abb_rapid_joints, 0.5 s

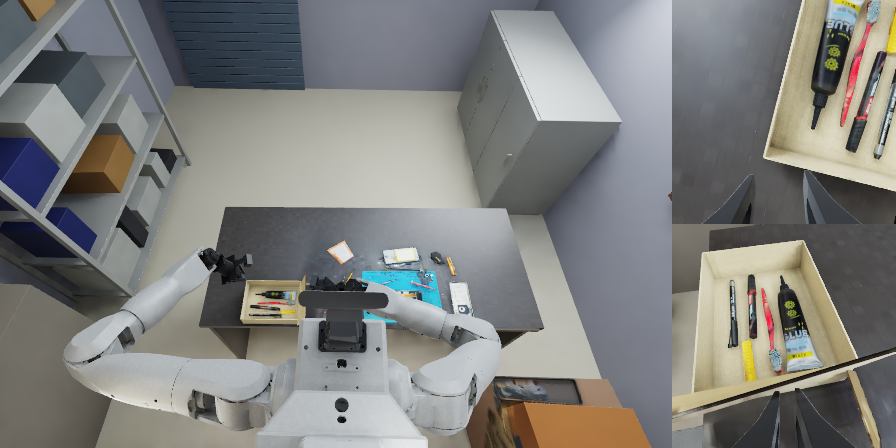R joints -35 -38 73 109 -37 -27 15, 421 120 119, 15 83 -54, 98 -19 -2, 9. L joints 51 81 -77 -101 28 19 51, 488 390 130, 11 -40 -91, -97 -25 -1, 29. Camera -118 12 1424, 55 1 -83, 1 -100 0
T_ROB_R: MoveAbsJ [-35.1,-37.7,72.9,108.8,-36.7,-27.1,15.2], vmax, fine, tool0;
T_ROB_R: g_MoveTo 9.0;
T_ROB_L: MoveAbsJ [51.2,80.9,-76.9,-101.1,27.7,19.5,50.6], vmax, fine, tool0;
T_ROB_L: g_MoveTo 29.4;

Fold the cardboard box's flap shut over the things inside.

T_ROB_R: MoveAbsJ [-45.9,-26.2,78.3,100.6,-34.5,-40.6,22.2], vmax, fine, tool0;
T_ROB_R: g_MoveTo 9.7;
T_ROB_L: g_MoveTo 30.1;
